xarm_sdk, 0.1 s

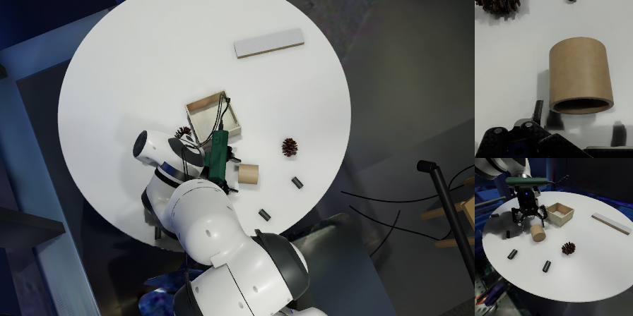R 436 -82 28, -33 -60 -73, -89 46 3, 88. Camera 203 19 1212, 23 -10 -97, -38 -92 0
arm.set_servo_cartesian([435.9, -82.2, 28.0, 178.0, -43.2, -116.3])
arm.set_gripper_position(850)

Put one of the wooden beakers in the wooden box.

arm.set_servo_cartesian([442.7, -91.4, 27.9, 180.3, -45.0, -116.9])
arm.set_gripper_position(847)
